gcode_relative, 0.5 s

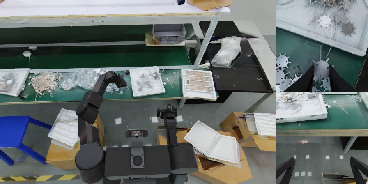R 436 -228 7, 92 1 -40, 1 -100 -1, 99. L 626 77 63, 22 -49 -84, -90 -43 1, 26. Camera -147 1 1083, 56 -2 -83, -4 -100 0

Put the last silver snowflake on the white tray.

T2 G91 G1 X0.1 Y0.7 Z-0.1 A0.0 B0.0 C0.0 S20.2
